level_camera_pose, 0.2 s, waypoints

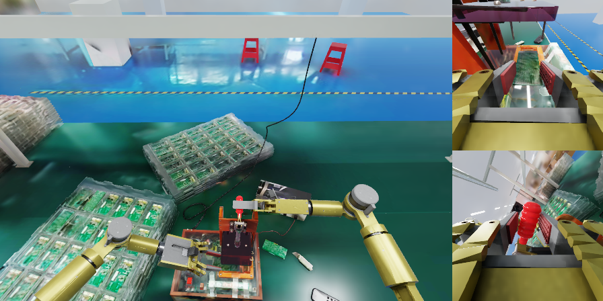R 38 572 373, -100 -1 4, 2 86 51, 34. L -29 812 295, 89 45 -3, -4 1 -100, 40. Base. Camera 941, 0 68 74, 100 0 0
R509643343400499504502586551034 L493703324589545497496501400040 B500500500

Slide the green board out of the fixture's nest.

R509643343400499504502586551031 L491704323589546497496500400063
